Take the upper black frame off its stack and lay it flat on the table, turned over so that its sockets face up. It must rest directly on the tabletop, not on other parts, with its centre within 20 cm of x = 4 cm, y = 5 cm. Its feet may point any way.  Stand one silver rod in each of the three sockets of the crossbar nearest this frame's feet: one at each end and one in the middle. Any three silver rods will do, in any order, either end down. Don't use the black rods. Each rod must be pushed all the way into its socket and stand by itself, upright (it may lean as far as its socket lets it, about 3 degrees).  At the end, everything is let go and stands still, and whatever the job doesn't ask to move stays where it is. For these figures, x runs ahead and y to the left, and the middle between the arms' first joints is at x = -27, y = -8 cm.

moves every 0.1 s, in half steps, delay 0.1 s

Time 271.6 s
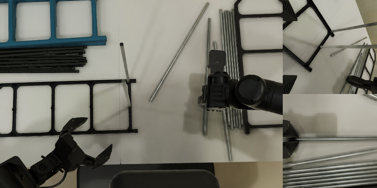C580 R556793292500600500600500493008e617679259 L472778269555564553569500428108e383684192

R500472496
R488446497513494506493
R480428502527490509493
R471426493539486515493
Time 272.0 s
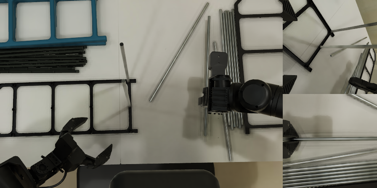C580 R555784291497600509600503496008e622676254 L472778269555564553569500428108e383684192

R459432485544482517493
R455446473544478519493
R453454468544476519493
R454462466542478519493
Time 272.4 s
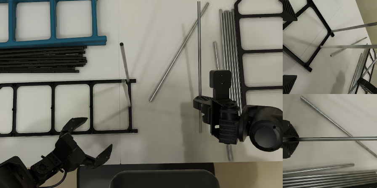C580 R546771291481589542598514515008e630674244 L472778269555564553569500428108e383684192

R452468464542476521493e519516442
R450474464542474521493e512520447
R454480464540476519493
R450482466540474521493
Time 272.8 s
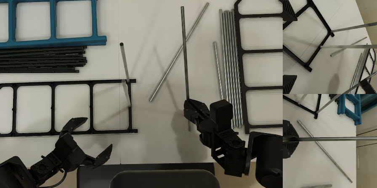C580 R535763287459566563590520538008e632677235 L472778269555564553569500428108e383684192

R446484463538470521493
R444488465538468519493
R441488469538468519493
R437488468538466521493
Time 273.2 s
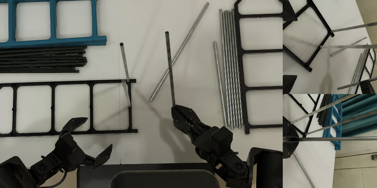C580 R524758282439542567578519560008e630683233 L472778269555564553569500428108e383684192

R435488468536464520493
R431490470534460518493
R427488471532458518493e457552507
R428490475528460515493e455548509
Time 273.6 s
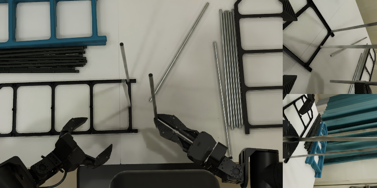C580 R507754274415513551552509585008e621694236 L472778269555564553569500428108e383684192

R434494478522462515493
R440500479515464510493
R446504484511468505493
R461518489508478503493
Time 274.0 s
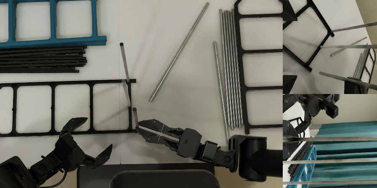C580 R496754270405502530530502595008e614701239 L472778269555564553569500428108e383684192

R473530493504484502493
R487532494502492500493
R496526498
R500516498
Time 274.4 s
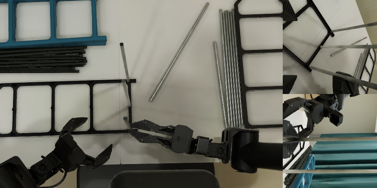C580 R492759268402500521521500598008e607705241 L472778269555564553569500428108e383684192

R498508498
hold
hold
hold
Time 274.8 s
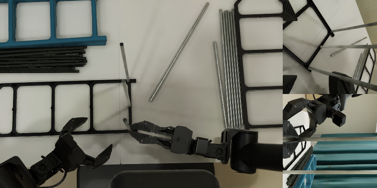C580 R492760268402500521521500598008e605707241 L472778269555564553569500428108e383684192

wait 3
R498504502
R496510504
R498510504
R500506502
R500504500
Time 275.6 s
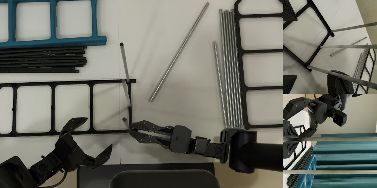C580 R491762269402500521521500598008e604708241 L472778269555564553569500428108e383684192

R500504500
hold
hold
hold
